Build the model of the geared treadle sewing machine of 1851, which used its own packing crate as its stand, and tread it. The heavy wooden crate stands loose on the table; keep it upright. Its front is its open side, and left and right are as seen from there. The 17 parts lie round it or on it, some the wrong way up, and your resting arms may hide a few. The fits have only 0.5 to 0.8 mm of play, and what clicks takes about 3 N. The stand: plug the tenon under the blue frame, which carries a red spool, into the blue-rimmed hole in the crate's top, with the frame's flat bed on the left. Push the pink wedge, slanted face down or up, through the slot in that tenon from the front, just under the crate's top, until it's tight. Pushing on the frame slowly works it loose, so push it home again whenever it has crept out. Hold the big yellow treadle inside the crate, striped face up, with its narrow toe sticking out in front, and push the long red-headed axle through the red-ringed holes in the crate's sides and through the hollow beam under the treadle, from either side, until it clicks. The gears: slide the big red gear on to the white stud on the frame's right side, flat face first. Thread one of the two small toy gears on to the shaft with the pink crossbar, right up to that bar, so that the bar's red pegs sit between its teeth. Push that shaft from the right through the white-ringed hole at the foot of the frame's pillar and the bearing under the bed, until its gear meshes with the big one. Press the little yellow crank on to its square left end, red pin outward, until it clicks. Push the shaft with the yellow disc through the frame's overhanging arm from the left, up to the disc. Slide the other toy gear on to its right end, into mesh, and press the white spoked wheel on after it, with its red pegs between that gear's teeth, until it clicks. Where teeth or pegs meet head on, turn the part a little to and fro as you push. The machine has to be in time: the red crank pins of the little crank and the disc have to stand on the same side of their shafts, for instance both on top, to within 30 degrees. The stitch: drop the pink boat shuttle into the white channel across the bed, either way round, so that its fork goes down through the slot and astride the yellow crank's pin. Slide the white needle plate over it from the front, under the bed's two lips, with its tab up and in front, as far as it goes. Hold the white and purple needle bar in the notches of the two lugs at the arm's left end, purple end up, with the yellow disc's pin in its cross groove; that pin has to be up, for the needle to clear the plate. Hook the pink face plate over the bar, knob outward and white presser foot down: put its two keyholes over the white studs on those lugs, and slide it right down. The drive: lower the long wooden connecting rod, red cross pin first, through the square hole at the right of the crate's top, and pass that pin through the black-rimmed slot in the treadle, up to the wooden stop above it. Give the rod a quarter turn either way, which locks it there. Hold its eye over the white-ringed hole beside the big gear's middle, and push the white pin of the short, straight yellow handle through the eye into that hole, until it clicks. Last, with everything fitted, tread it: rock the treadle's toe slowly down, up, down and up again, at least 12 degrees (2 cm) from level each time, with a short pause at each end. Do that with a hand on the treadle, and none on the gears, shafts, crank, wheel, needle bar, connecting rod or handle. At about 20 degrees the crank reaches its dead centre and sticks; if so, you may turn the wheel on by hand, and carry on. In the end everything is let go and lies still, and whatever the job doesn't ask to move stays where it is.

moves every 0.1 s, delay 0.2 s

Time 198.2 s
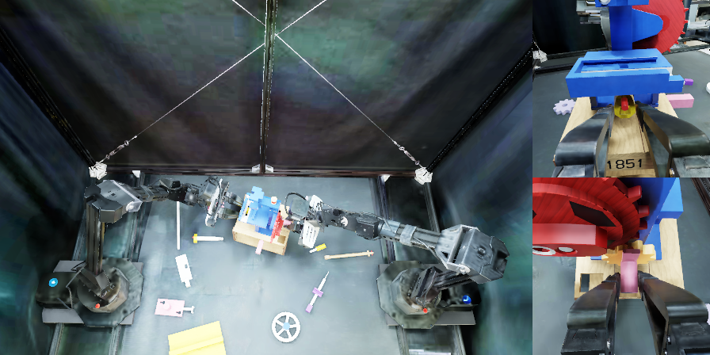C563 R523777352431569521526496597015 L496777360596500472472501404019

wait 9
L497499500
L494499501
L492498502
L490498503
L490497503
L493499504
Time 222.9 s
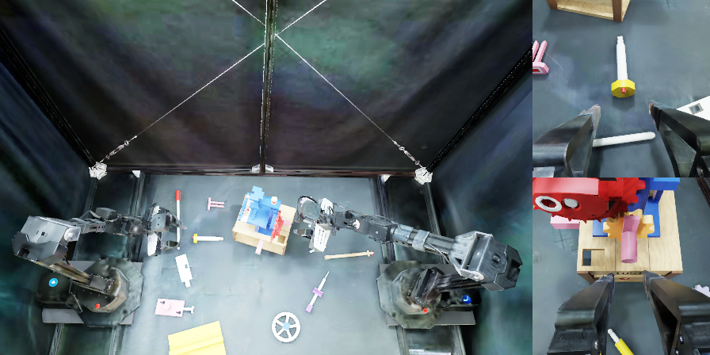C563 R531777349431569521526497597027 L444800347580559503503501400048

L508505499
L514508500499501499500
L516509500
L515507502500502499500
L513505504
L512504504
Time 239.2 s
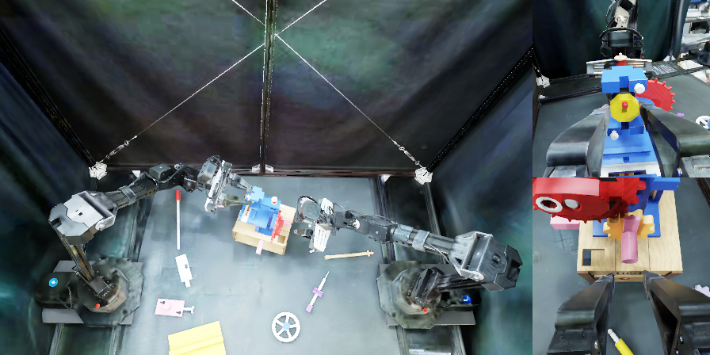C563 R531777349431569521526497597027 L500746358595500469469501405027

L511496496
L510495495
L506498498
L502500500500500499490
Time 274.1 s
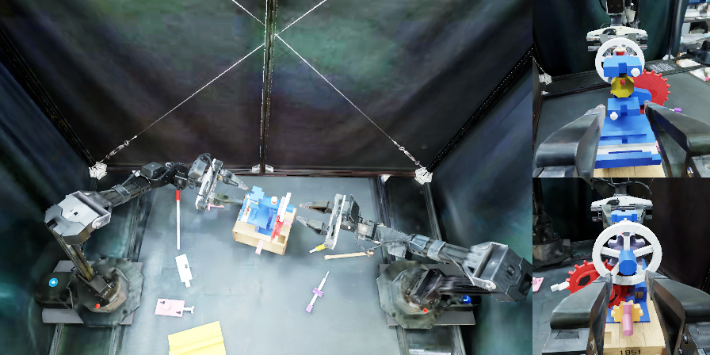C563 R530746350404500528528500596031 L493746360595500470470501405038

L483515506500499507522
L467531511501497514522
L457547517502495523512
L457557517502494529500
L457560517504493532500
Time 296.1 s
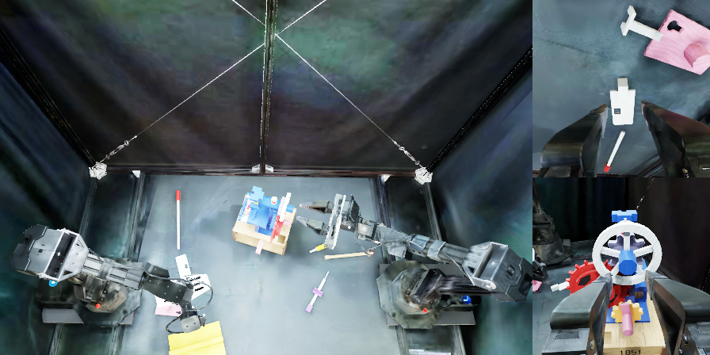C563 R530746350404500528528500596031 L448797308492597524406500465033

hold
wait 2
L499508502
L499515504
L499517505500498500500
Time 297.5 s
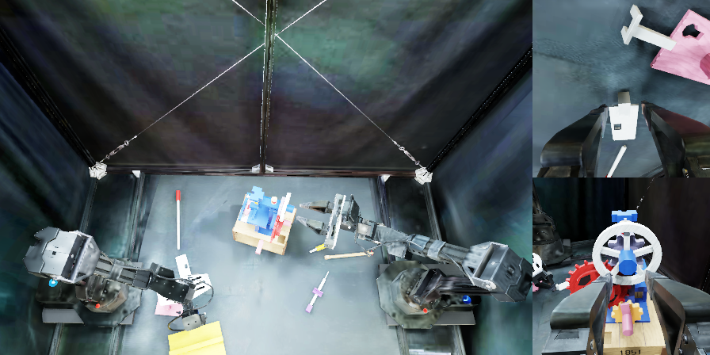C563 R530746350404500528528500596031 L447806311491597524406499466033

L499504501
L499502501
hold
hold
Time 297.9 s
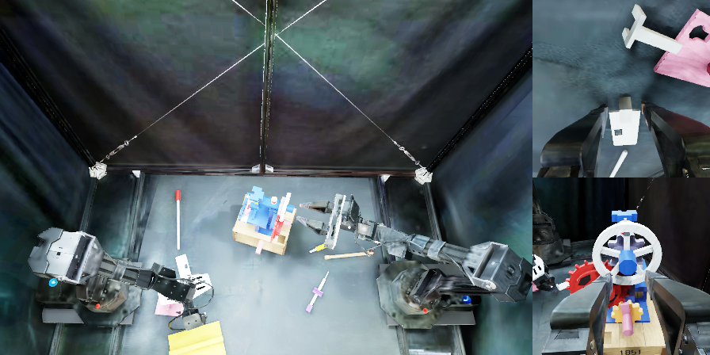C563 R530746350404500528528500596031 L447808311490597524406499466033

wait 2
L500500500500500500473
L500500499500500500473
L500500499500500500486
L500500499500500500495
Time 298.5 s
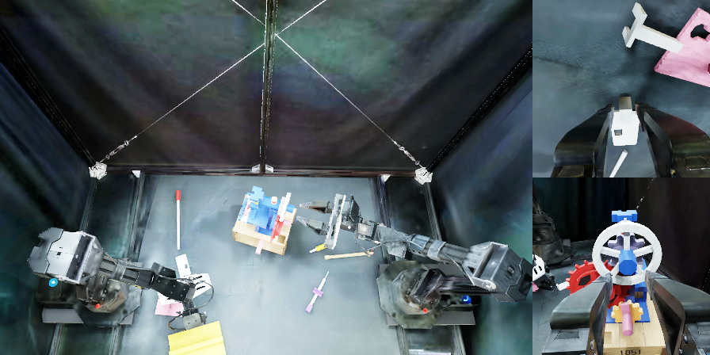C563 R530746350404500528528500596031 L447808311490597524406499466016

L500500499500500500495
L500500500500500500495
L502484500
L504469500500501499490
L520451501499508498490
L535443500498514497490
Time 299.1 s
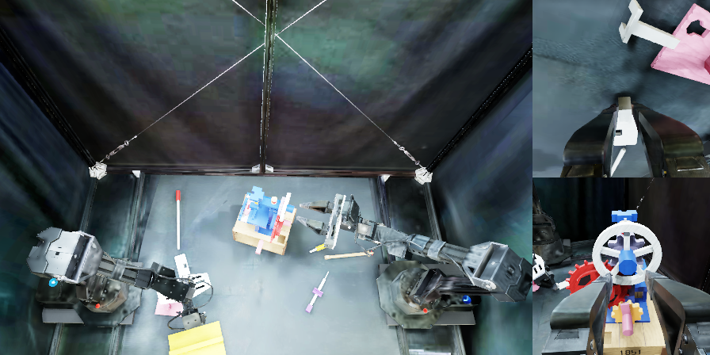C563 R530746350404500528528500596031 L446806312489596524406498466011

L545444501498519498490
L550447502498522499490
L553448505499524499490
L555449507499525498490
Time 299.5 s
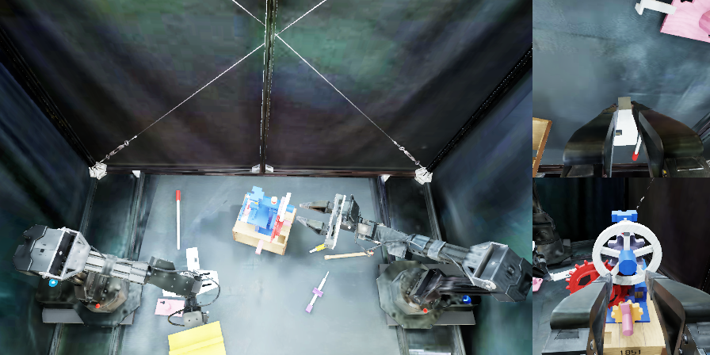C563 R530746350404500528528500596031 L457789312494597524401497485011

L553450514499524497490
L551452519500523497490
L540464526500516497490
L532473529500510496490
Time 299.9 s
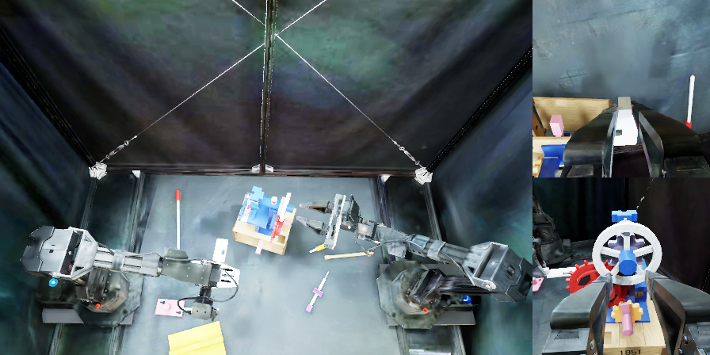C563 R530746350404500528528500596031 L475774316501597524402497518011

L520483520500504496490
L511489509500502497490
L507492501
L506492499
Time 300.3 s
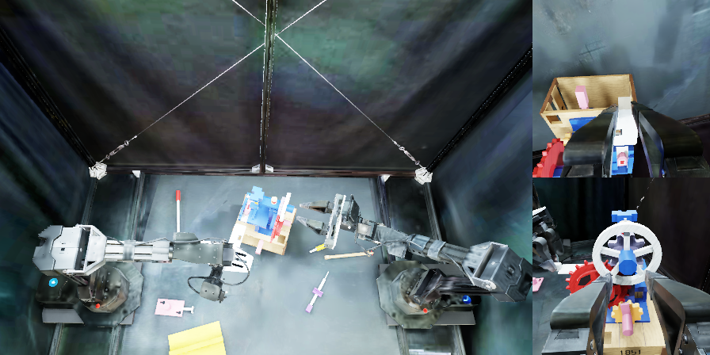C563 R530746350404500528528500596031 L483767324505597524404498528011

L505491500
L505492500
L504494499
L502496499
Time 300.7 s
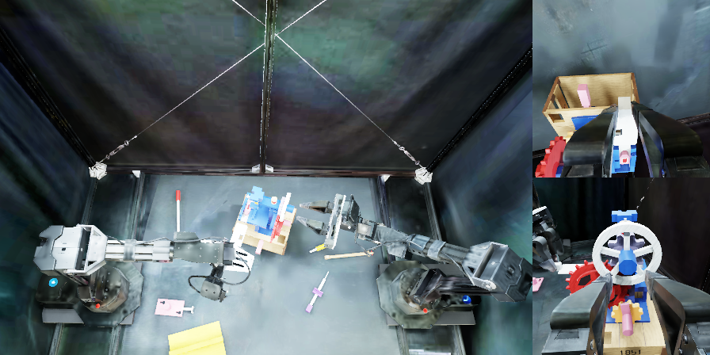C563 R530746350404500528528500596031 L484767324506597523404499529011

L501497500
L501498500
hold
hold
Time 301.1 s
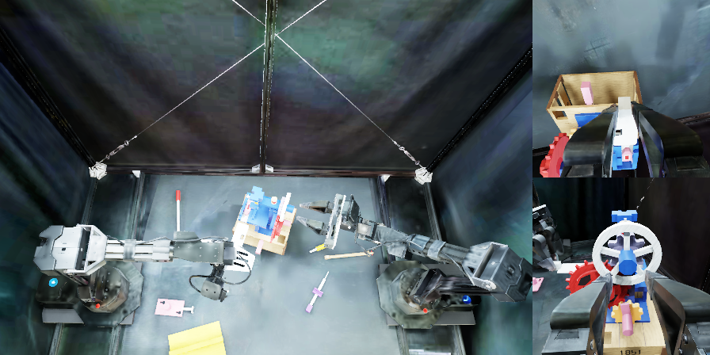C563 R530746350404500528528500596031 L485766324507597523405500530011

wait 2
L501498503
L502497506
L501498505
L501501507
L502502508
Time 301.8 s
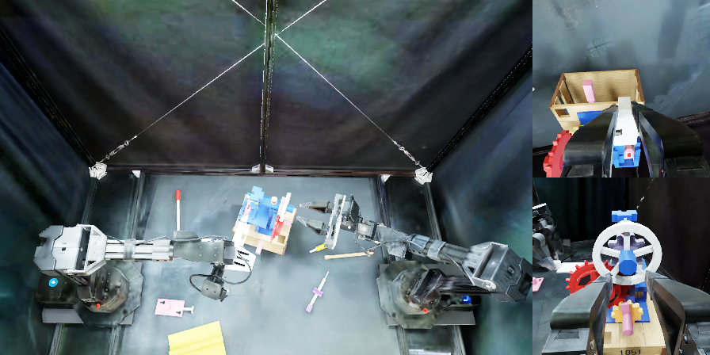C563 R530746350404500528528500596031 L485765325508597523405500531011

L501502507
L500504504
L500504501
L501504501
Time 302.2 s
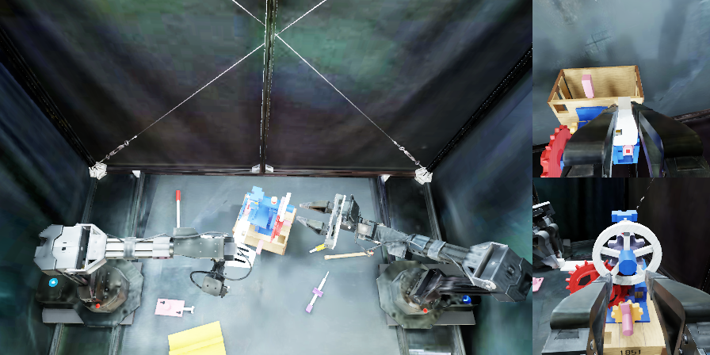C563 R530746350404500528528500596031 L485764326508597523405501530011

L500504501
L500505501
L500504501
L500503501
L500502501
hold
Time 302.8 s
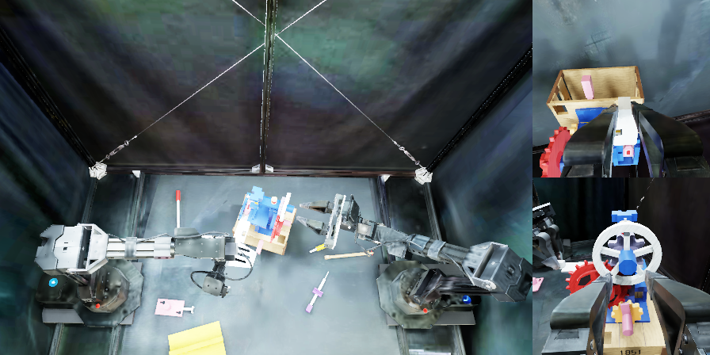C563 R530746350404500528528500596031 L486765327507597523405500530011

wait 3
L500500501501500501490
L500501503
L501500504
L501500504
L501499505
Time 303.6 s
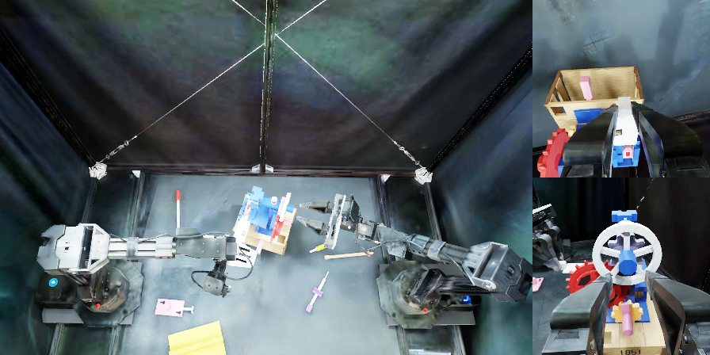C563 R530746350404500528528500596031 L486766327507597524405499530011

L502499505
L502499504
L501500504
L501499503
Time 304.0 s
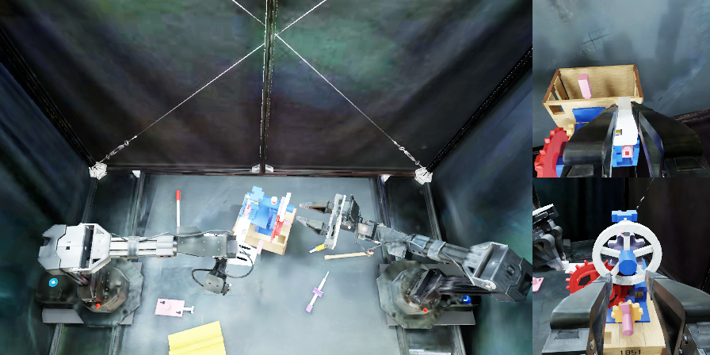C563 R530746350404500528528500596031 L486766328506597524405499530011

L501500504
L502499505
L502499505
L503499506
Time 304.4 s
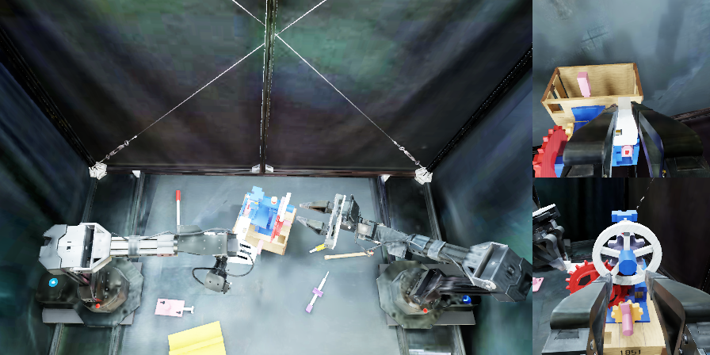C563 R530746350404500528528500596031 L486766329506597524405499530011

L502500507
L502499507
L502499506
L501499504
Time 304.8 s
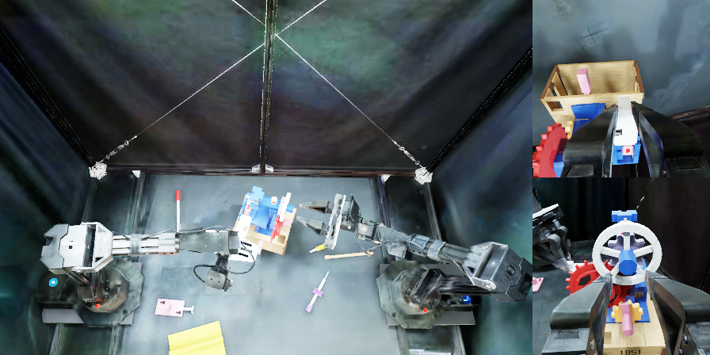C563 R530746350404500528528500596031 L487766331506597524405499530011

L500500502
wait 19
L500500501
L501500503
L502500505
L503500507
L503500508
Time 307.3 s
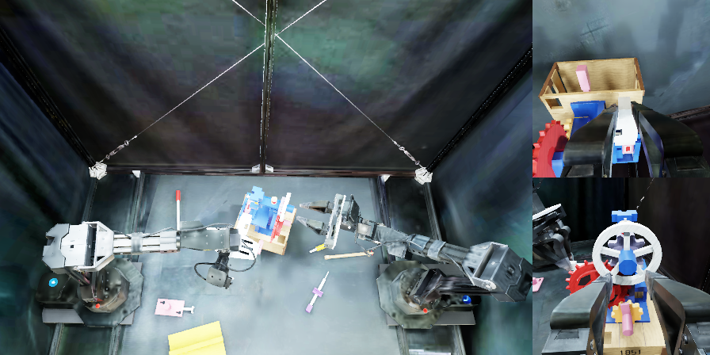C563 R530746350404500528528500596031 L487766332506597524405499530011

L502500508
L501500505
L501500503
L500499502
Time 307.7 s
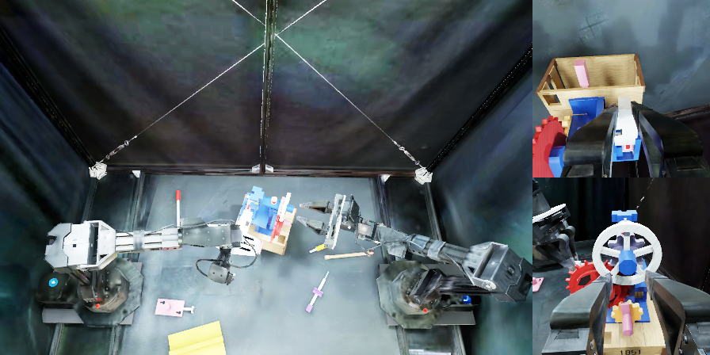C563 R530746350404500528528500596031 L488766335506597524405499530011

L501499502
L500500502
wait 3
L499500498501501501514
L499500496501502502514
L493500484501501501511
L487501471
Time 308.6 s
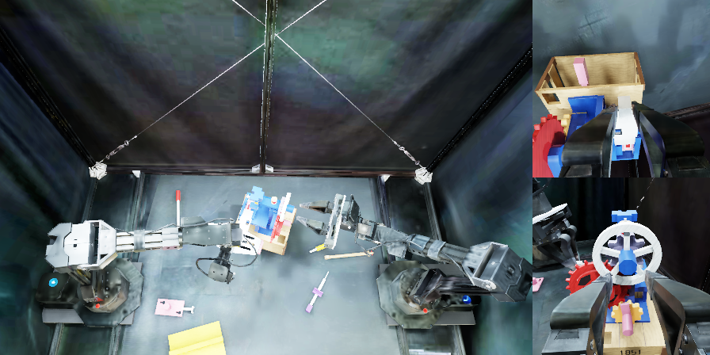C563 R530746350404500528528500596031 L488766335506597524405498530018

L478509464506503506500
L472516465512506511500
L469524483523510518476
L469527500531514523476
